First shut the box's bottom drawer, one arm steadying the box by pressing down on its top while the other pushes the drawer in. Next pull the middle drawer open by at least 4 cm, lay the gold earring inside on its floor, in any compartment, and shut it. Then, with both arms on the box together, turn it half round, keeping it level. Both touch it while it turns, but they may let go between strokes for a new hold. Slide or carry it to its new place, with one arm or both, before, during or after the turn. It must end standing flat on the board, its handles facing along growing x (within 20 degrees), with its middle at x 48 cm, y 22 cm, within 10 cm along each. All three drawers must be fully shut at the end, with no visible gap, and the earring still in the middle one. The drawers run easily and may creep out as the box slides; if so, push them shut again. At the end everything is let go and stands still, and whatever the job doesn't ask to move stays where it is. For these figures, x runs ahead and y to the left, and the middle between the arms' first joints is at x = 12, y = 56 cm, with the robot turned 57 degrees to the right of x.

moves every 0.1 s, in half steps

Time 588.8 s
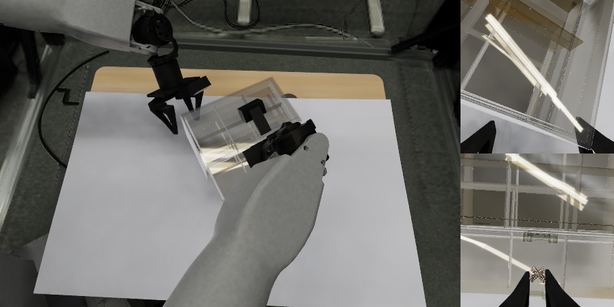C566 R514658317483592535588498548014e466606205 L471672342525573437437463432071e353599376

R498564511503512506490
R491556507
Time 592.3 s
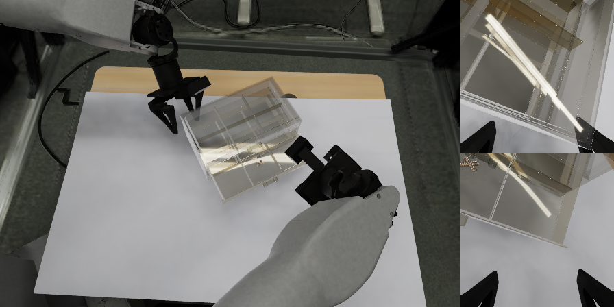C566 R543665312489585551567468568071e470600212 L471672342525573437437463432071e353599376

R517518561507490492500
R490512557502494497500
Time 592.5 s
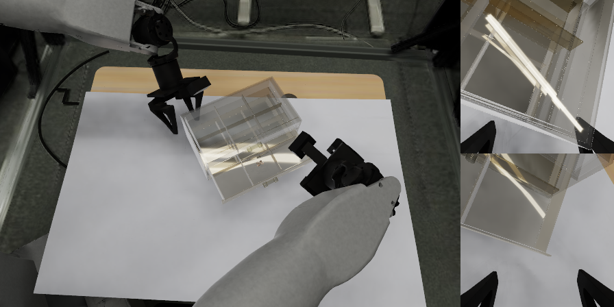C566 R544667318489585552564466569072e469598219 L471672342525573437437463432071e353599376

R477508551
R470504554
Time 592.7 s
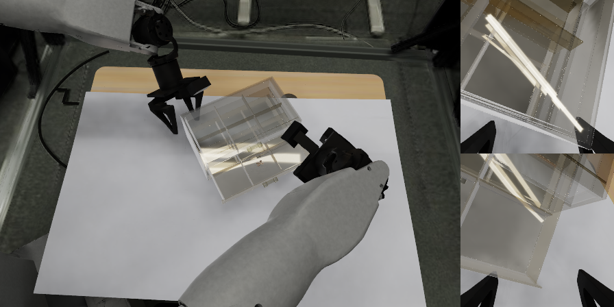C566 R541667323489585552563465569072e468598224 L471672342525573437437463432071e353599376

R469502561
R468500562
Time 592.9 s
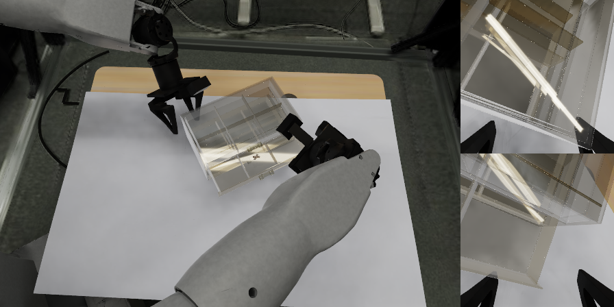C566 R539668328489585552564466569072e467598227 L471672342525573437437463432071e353599376

R463496571
R467498557
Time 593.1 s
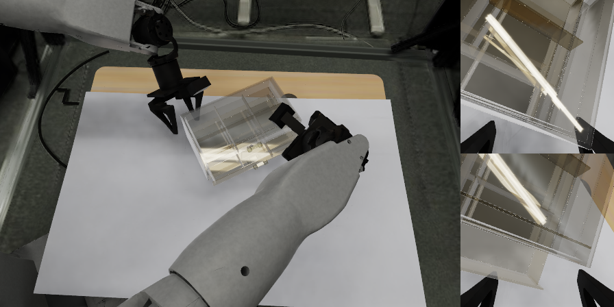C566 R537668332490585552563466569072e466598230 L471672342525573437437463432071e353599376

R469496545
R479498527
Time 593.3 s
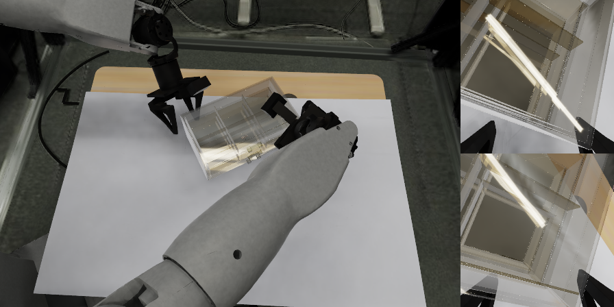C566 R533667339489585552563465570072e465598234 L471672342525573437437463432071e353599376

R486502515
R492502509
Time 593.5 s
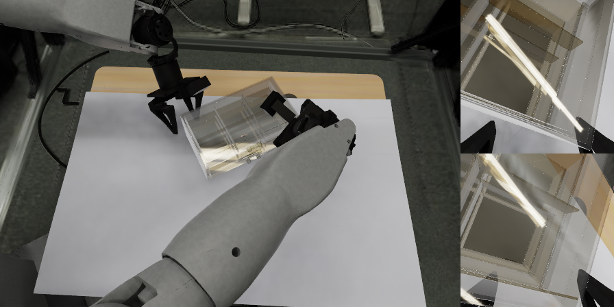C566 R532668339489585552563466569072e465598234 L471672342525573437437463432071e353599376

R496502502
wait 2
R496498500 L503498495
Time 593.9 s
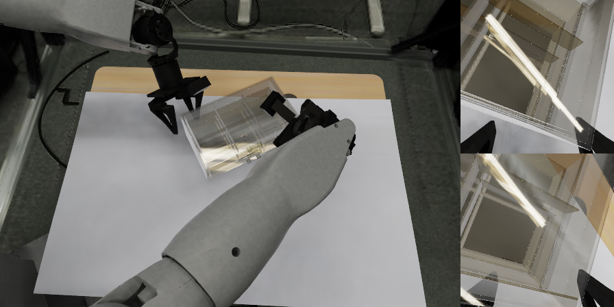C566 R532667339490585552563466569072e465598234 L471672342525573437437463432071e353599376

R495498497500498500500 L506498490
R478498499501490503500 L489496480500492500500
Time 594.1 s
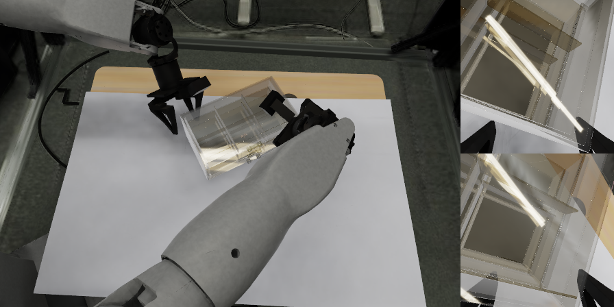C566 R532667339490585552563465569072e465598234 L471672342525573436437463432071e353599376

R461498503501484503500 L472496472500486500500
R442498508500478504500 L445498459499482502500
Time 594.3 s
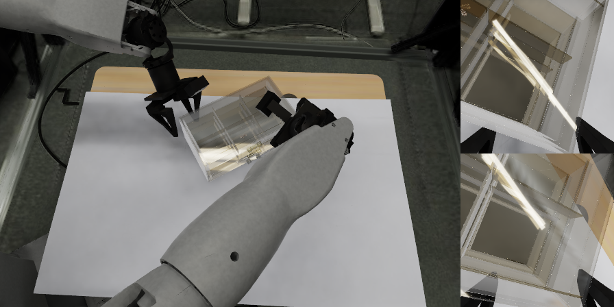C566 R529666339486585551559465573072e465599232 L470668339532573440442465427071e348601377

R428498511499472506500 L430508457498476503500
R444500509499480506500 L441512463498486503500
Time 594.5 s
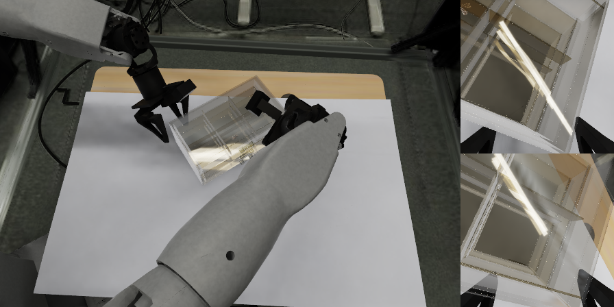C566 R523666340480585550553466578072e465600232 L464669335536573442448464423071e340602377

R441502510497480505500 L443512462498486503500
R430502508497476505500 L447504460499478502500
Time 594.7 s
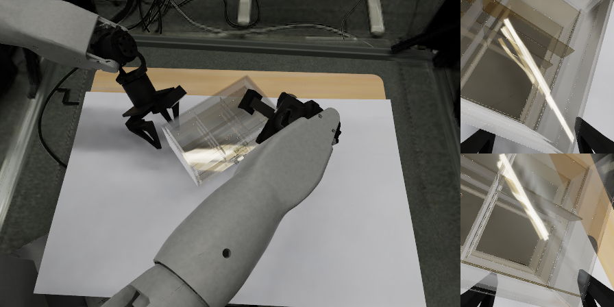C566 R518665341477585548548467581072e464600231 L460669332540574445454464419071e334604376

R426502508497474505500 L445496452496480500500
R422502507499474506500 L437508454499478502500
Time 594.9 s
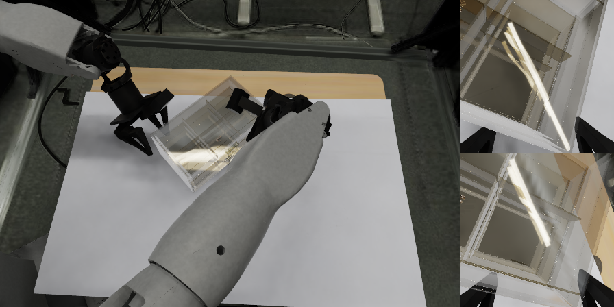C566 R513665342473585546543468585073e464601231 L457669329543573447459464416071e328605376

R418502505496472507500 L439506453498476503500e431504492
R425504505494474506500 L444502453496480502500e442498496
